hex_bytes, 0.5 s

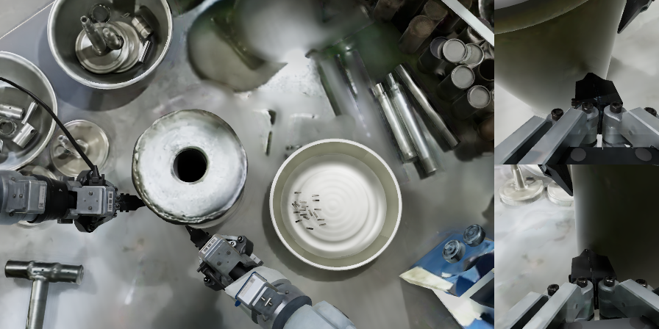R -92 1049 57, -62 57 53, 64 -2 77, 0. L -160 1034 96, 74 67 3, -2 6 -100, 0. Camera 1160, 0 99 15, 100 0 0

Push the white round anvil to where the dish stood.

81783D7FE8367E080DFFF8257D28167E77C87D9FEB
